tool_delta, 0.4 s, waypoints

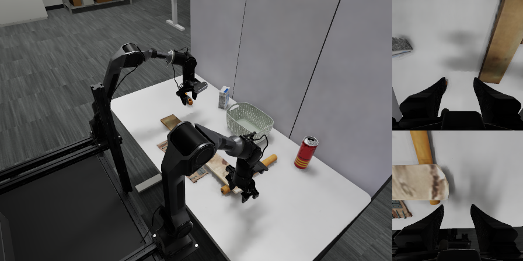R 158 767 523, -1 100 0, 57 1 -82, 56. L -29 745 1058, 1 100 2, -73 2 -68, 60. Camera 840, 0 67 74, 100 -1 0

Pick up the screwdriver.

R500500500500500500499 L414432509506501545501
